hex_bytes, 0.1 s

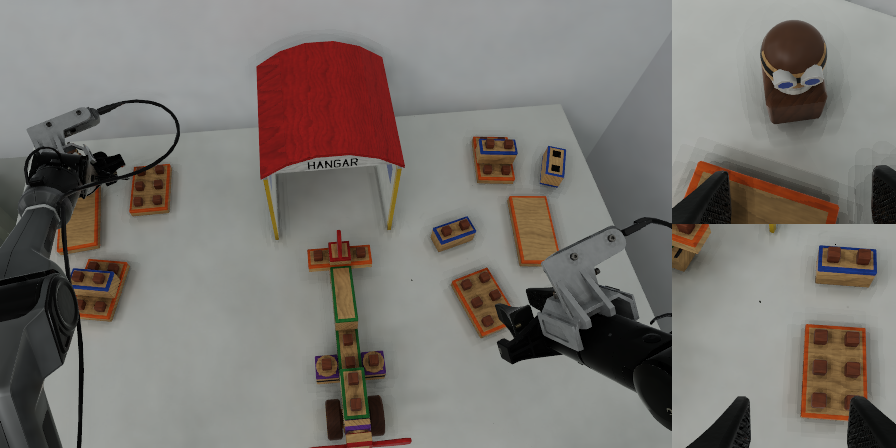R 218 585 230, -28 77 58, 90 0 44, 42. L -428 740 521, -31 80 51, 85 0 52, 59. Camera 772, 0 86 51, 100 0 0

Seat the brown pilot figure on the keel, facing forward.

8008008008008008008A97FB8018067F78027FF5C2
